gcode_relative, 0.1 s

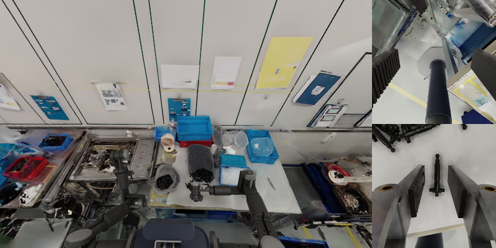R 402 -133 36, 37 -8 -93, -22 -97 -1, 27. L 448 411 161, -6 -2 -100, 64 -77 -3, 74. Camera -49 -49 1315, 70 1 -71, 2 -100 1

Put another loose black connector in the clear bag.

T1 G91 G1 X0.7 Y-0.3 Z0.5 A0.0 B0.0 C0.0 S29.0
